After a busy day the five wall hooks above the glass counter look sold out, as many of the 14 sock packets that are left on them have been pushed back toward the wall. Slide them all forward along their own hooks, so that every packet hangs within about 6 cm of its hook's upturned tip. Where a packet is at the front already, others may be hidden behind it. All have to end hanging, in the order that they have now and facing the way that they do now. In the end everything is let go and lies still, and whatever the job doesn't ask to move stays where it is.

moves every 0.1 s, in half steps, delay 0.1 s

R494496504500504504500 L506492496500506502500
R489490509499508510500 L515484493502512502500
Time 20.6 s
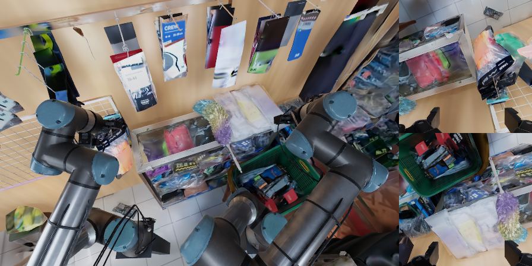C557 R595670373501588547400501500088 L412673368498588548400498500088

R474476520500520520500 L529464486504526506500
R462462531502530530500 L542444479507540509500
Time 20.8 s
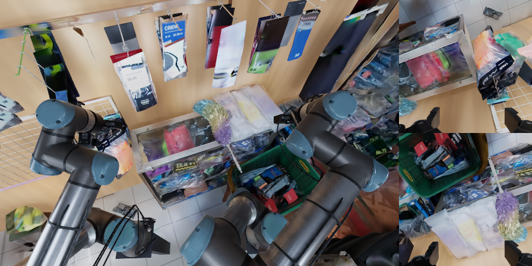C557 R595669374500588547400499502088 L412672368499588548400498503088

R444440546503546544500 L554416470511558515500
R431422559502558554500 L565392463517574519500
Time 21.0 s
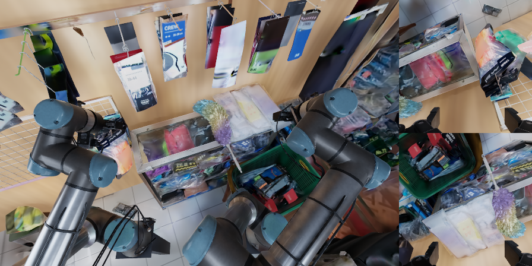C557 R593667375498588548400494507088 L414669367501587549400496509088

R421402568503568564500 L563370459522586528500
R416386576503574570500 L561352456526592534500
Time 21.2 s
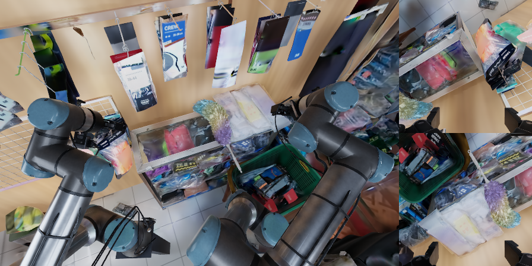C557 R589663378494587549403483519088 L418663365505586551403492523088

R414374578503576572500 L549340462531594540500
R412366578502578574500 L539334465535594547500
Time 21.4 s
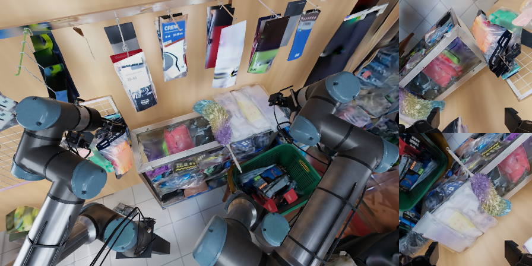C557 R584657383490586551410470533088 L422655363509584554410484540088

R412358578502578574500 L524328476538592553500
R414354576502576576500 L513326487542590557500
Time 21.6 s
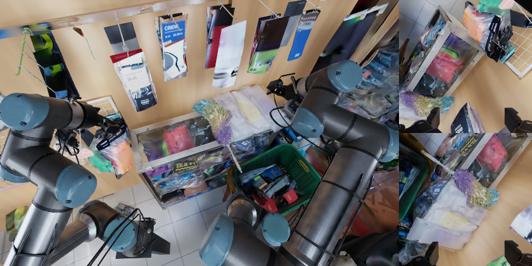C557 R578647389484583554426454549088 L425642360513580558425470559088

R414350574502576576495 L502326500543584565495
R416346572502574578495 L493328514543580571495
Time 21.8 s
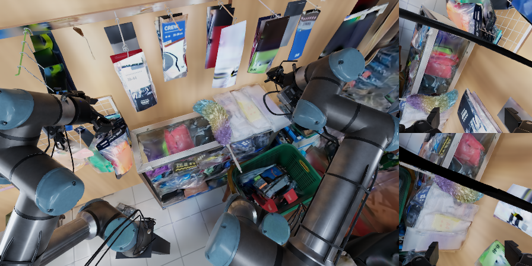C557 R573638393480580557443443560088 L426632359515576563442456568088

R417344570502572578486 L488334531542574577486
R419342568502570580486 L485338545542568583486
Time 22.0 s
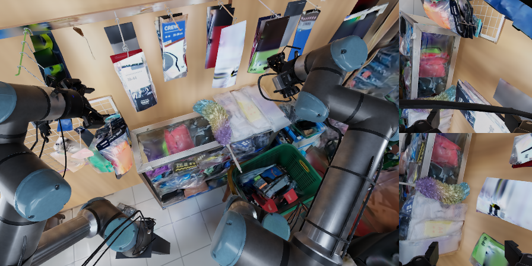C557 R568629398477576561463435567085 L425621360515573567461442571085

R419342566500568582480 L483346561539562589481
R419342566500566584482 L484354575539558595482
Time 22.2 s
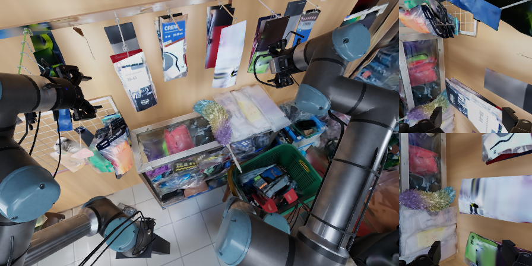C557 R563619402474571565485430570078 L424612363512569572482431570077

R419344568498564586479 L489366589533552601479
R419346570495564588482 L495376600528548604482
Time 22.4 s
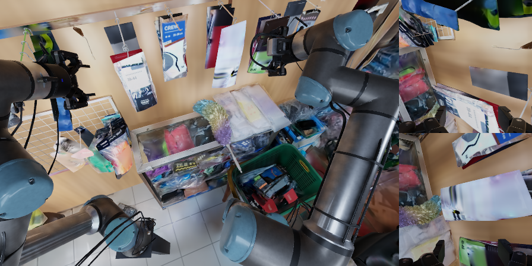C557 R558610406472567569507430571068 L423603368508565576505424564068

R420354574493562590479 L506394611522544610479
R420360578493562594483 L515406619518542612482
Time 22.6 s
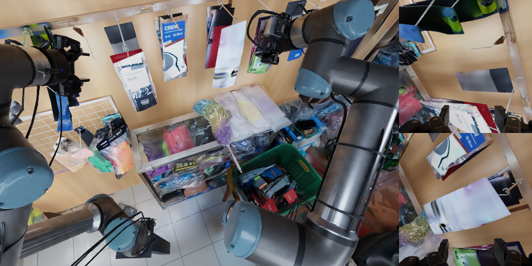C557 R553601410469562572529434569060 L423596374501561579528424558059

R419376590489560595479 L529426626511538615480
R420388600489560595482 L540442631505536615482
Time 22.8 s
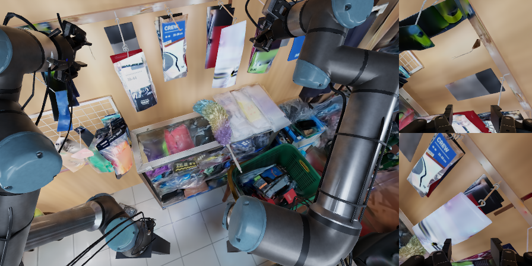C557 R549593415467557576550443565051 L424591381494557582550431552050

R422414610485556591488 L553460628500532612488
R423436619483554587491 L561474625496530608491
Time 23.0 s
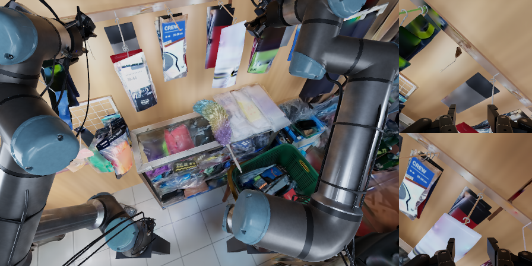C557 R544586421466552578568456559043 L426587389486554583569445547041

R429462617484548577500 L564488611493526598500
R433482613485544567500 L565498601491522588500
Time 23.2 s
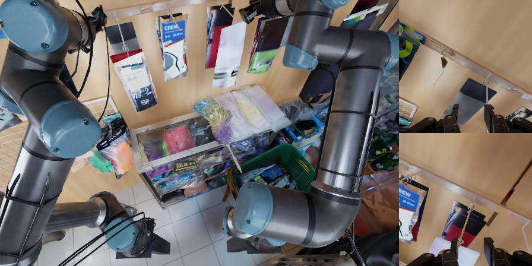C557 R540583428466549580581472552039 L430586397480551583582462543038

R444498600488536555500 L558504583490518573500
R451508587489530543500 L553508568491514562500
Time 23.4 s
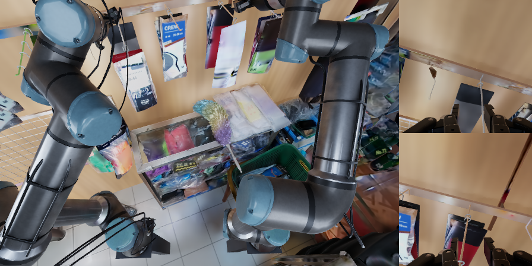C557 R537582433466548581587482547039 L432586401476549583588475541038

R463512567491522533500 L542508551493510546500
R470514552494516524500 L535508539493508536500
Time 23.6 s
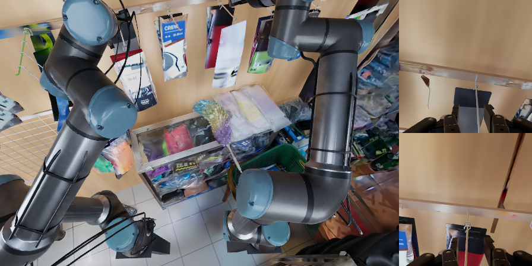C557 R534582439467546582591491541039 L436587405472547583592488538038

R479510535495510516500 L524506526496506524500
R486506521497506508500 L515504515497504514500
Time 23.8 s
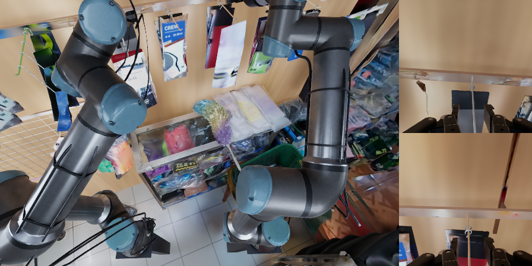C557 R532583442468546583593497538039 L438587408469546583593495537038

R493502512 L509502509499502508500
R496500506 L506500504
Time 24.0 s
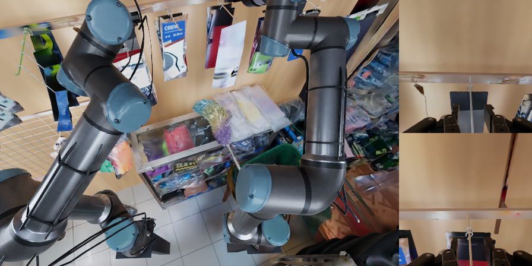C557 R531584444468546583593500536039 L439588409468546583593499536038

L504500502
hold
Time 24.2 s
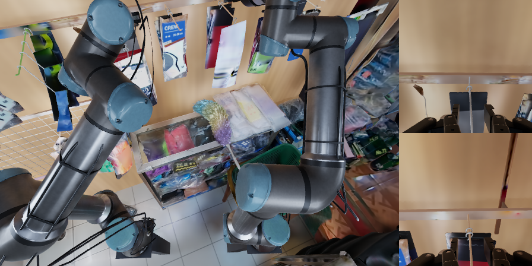C557 R531584444468546583593500536039 L439588409468545583593500536038

hold
hold
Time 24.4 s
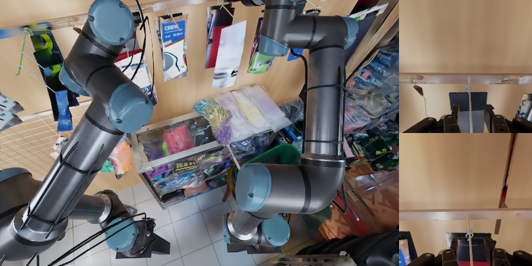C557 R531584444468546583593500536039 L439588409468545583593500536038

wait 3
R497506508 L495504510
R495510516 L492508521498500498500
R489520533496500500500 L482518547494500498500
R484528549494500498500 L473526570492500497500
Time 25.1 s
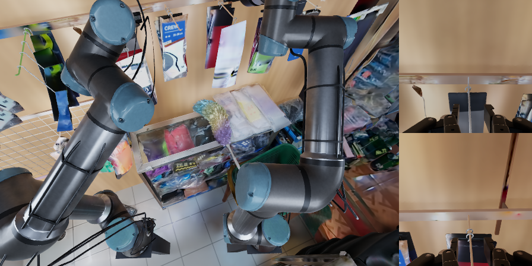C557 R530584445468546583593500536039 L439588411468546583593500536038

R477538566490500497500 L463536595490500497500
R472548580488500497500 L455544613490500495500
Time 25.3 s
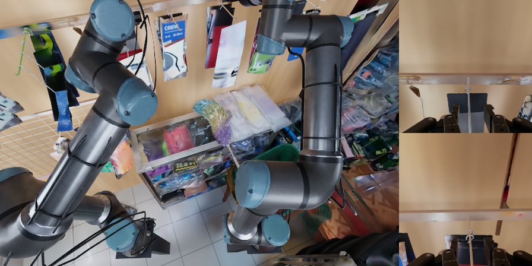C557 R529586449469547583593500536039 L438590416468547582593500536038

R470552584488500497500 L453548619490500495500
R470552584488500497500 L451550619490500495500
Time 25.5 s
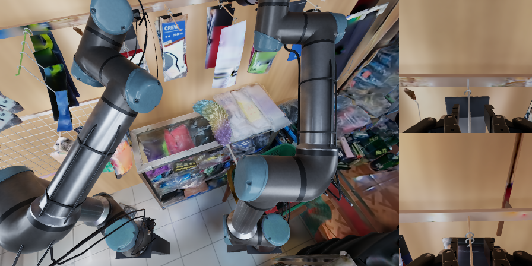C557 R528588452469549582593500536039 L436592421469549581593500536038

R472548574490500497500 L456546607492500495500
R477542564492500497500 L461542593494500498500
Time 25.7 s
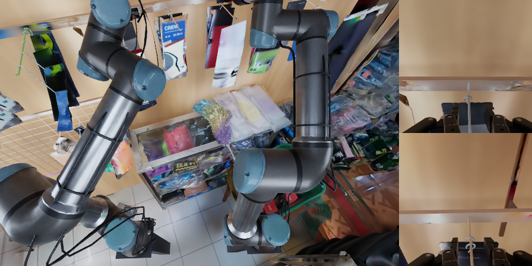C557 R526592459469551580593500536039 L433596430469551580593500536038

R482534549 L469534572
R485526537 L476528554
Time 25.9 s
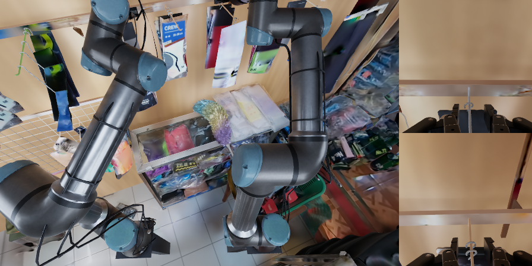C557 R525594462469552580593500536039 L431598434470552580593500536038

R490518525 L483518535
R495512516 L488510521
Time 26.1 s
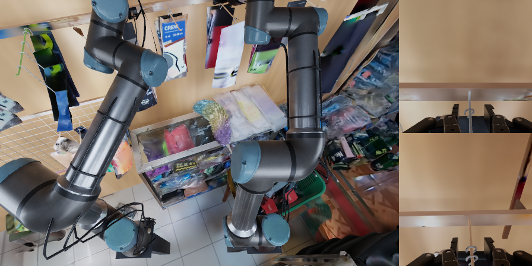C557 R524596464470553579593500536039 L429600438470553579593500536038

R497508508 L493504512
R500504504 L496502506
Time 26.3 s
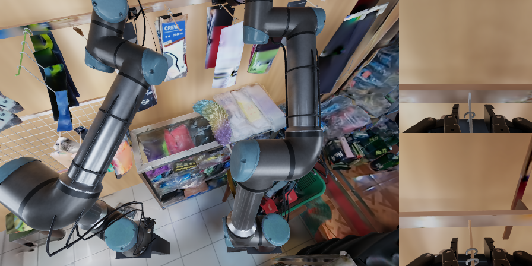C557 R523596465470553579593500536039 L429601439470553579593500536038

L496500502
hold
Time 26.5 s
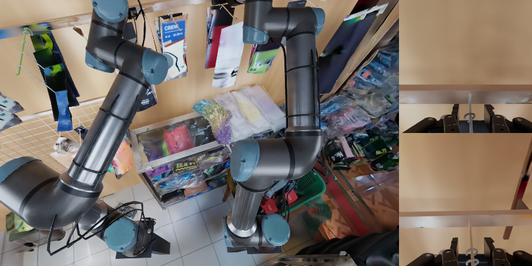C557 R523596465470553579593500536039 L429601439470553579593500536038

hold
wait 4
R500502502 L500502502
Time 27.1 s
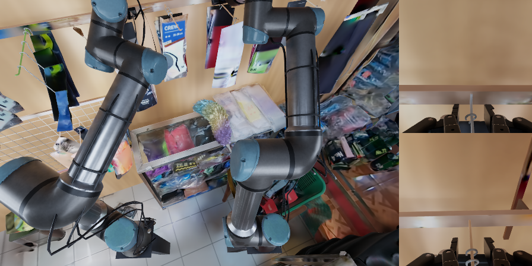C557 R523597465470553579593500536039 L428601439470553579593500536038

R498506504 L498504504
R498504504500500500474 L498502504500500500474
R498504504500500500474 L498504504500500500474
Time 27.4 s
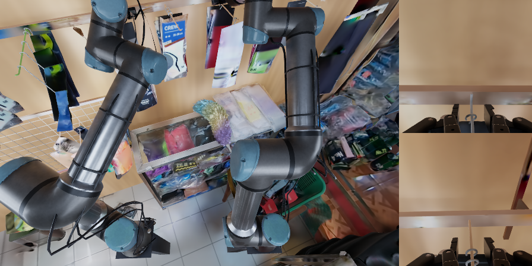C557 R523597466470553579593500536039 L428601440470553579593500536038

R498504504500500500474 L500504504500500500474
R500502502
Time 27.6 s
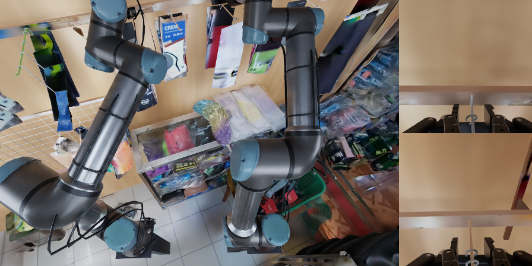C557 R523597466470553579593500536028 L428601440470553579593500536027

R500502502500500500485 L500502502500500500485
R500500500500500500495 L502502502498500500495
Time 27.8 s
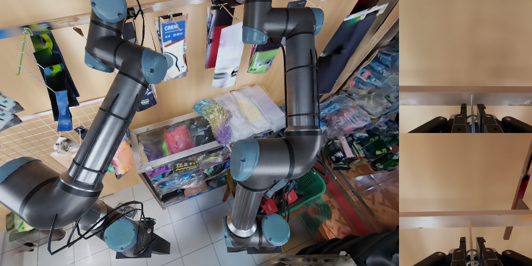C557 R523597466470553579593500536017 L428601440470553579593500536017

R502498494 L504498494498500500495
R505496486 L507496486
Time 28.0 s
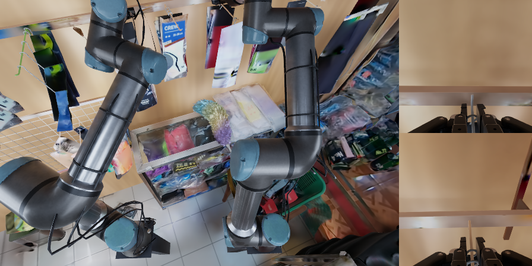C557 R523597466470553579593500536016 L428601440470553579593500536016

R510496471 L512496471
R517494457 L519496455
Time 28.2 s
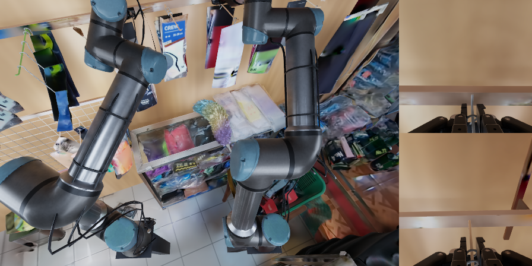C557 R523597466470553579593500536016 L428601440470553579593500536016

R525496440 L527496436
R530496426 L530498422
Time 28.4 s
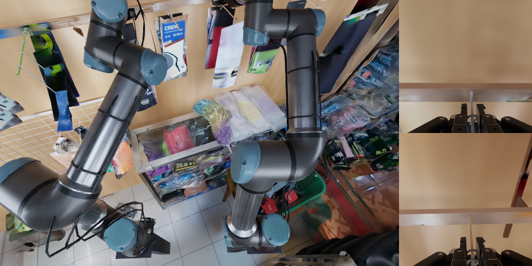C557 R524597464470553579593500536016 L429601437470553579593500536016

R535496414 L535498410
R537496407 L537498403
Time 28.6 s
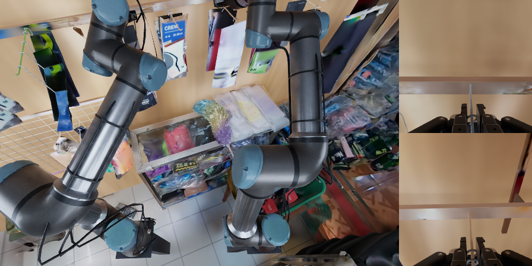C557 R525597460470553579593500536016 L431601433470553579593500536016

R537496407 L538498397
R537496411 L540498395
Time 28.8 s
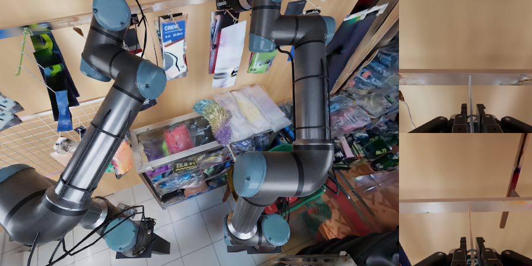C557 R528597453470553579593500536016 L433601426470553579593500536016

R532496422 L540498393
R527496432 L540498393
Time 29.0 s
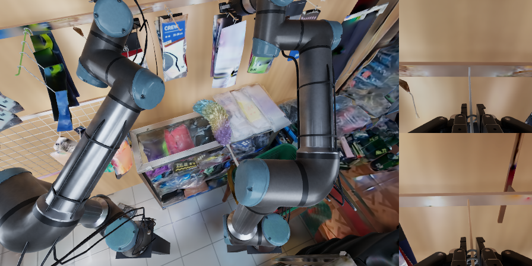C557 R530597448470553579593500536016 L436601420470553579593500536016

R522498446 L538498401
R517498457 L535498406
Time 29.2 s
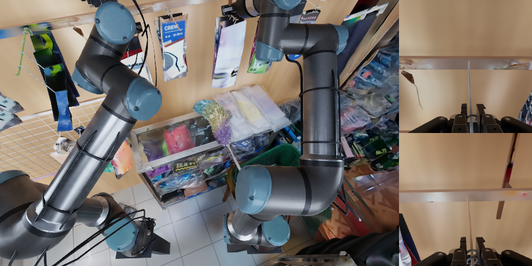C557 R531596445470553579593500536016 L438601415470554579593500536016

R512498471 L528498420
R507498481 L525498430
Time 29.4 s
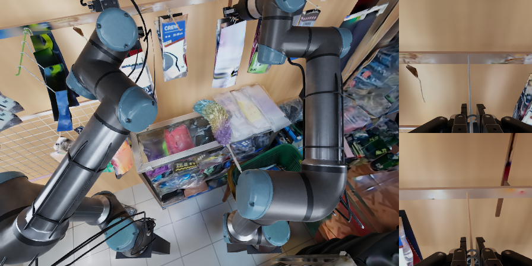C557 R532596442470553579593500536016 L440601409470553579593500536016

R505498488 L518498445
R503498492 L515498457
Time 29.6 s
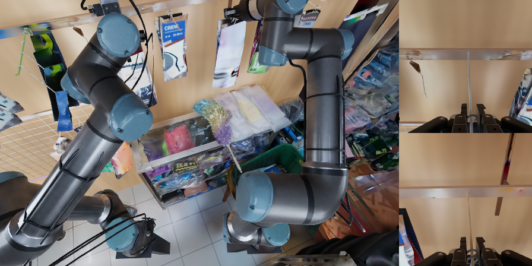C557 R533596441470553579593500536016 L442601404470553579593500536016

R502498496 L508498471
L505500482
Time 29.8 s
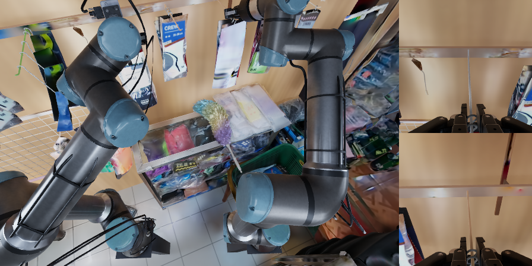C557 R533596440470553579593500536016 L443601402470553579593500536016

L503498490
L500498494
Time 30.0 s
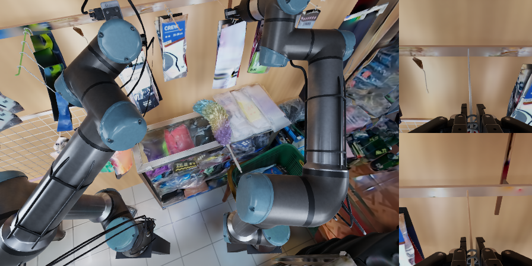C557 R533596440470553579593500536016 L443601401470553579593500536016

L500498496
hold
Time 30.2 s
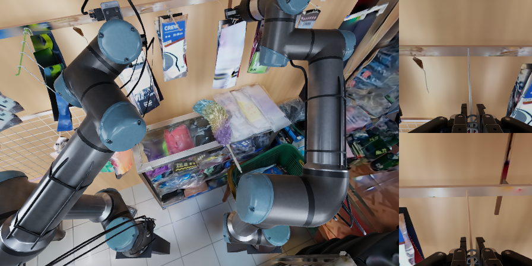C557 R533596440470553579593500536016 L443601401470553579593500536016

hold
hold
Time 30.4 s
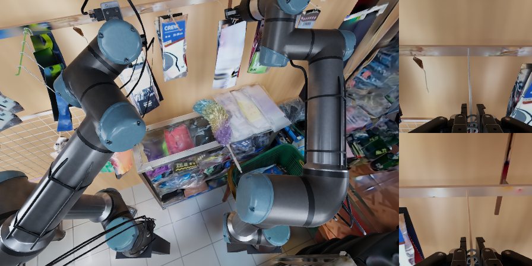C557 R533596440470553579593500536016 L443601400470553579593500536016

hold
hold
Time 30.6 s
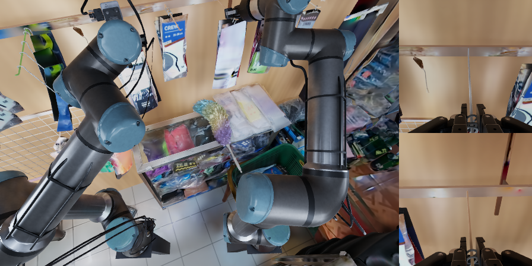C557 R533596440470553579593500536016 L443600400470553579593500536016

hold
hold
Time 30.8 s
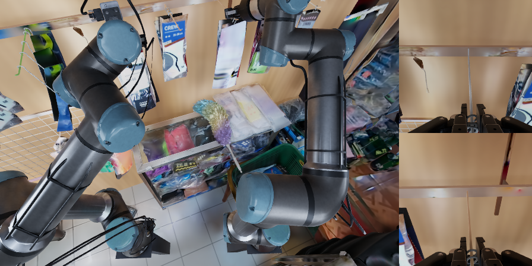C557 R533596440470553579593500536016 L443600400470553579593500536016

hold
R500500500500500500523 L500502500500500500522
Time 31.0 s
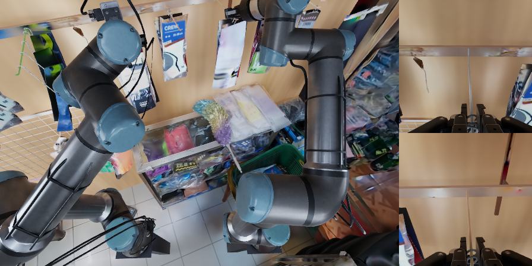C557 R533596440470553579593500536016 L443600400470553579593500536016

R500502500500500500523 L500504500500500500522
R500502500500500500523 L500504500500500500522
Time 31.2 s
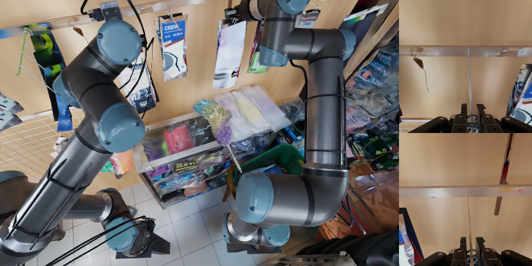C557 R533596440470553579593500536016 L443600400470553579593500536016

R500502500500500500523 L500502500500500500522
R500490498500500500514 L500488500500500500513
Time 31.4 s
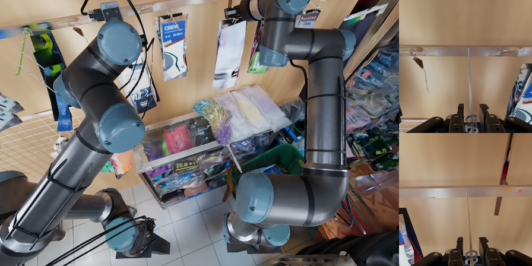C557 R533596440470553579593500536039 L443601400470553579593500536038

R500476498 L500474500
R512458501 L509454511
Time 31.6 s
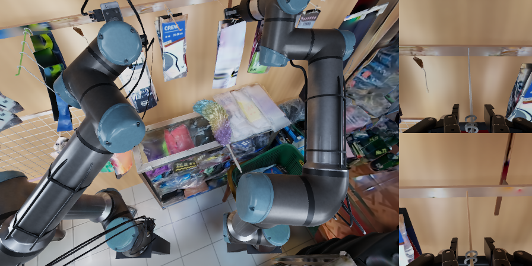C557 R533596440470553579593500536039 L443600400470553579593500536038

R524446506 L520440522
R561444517 L544432549
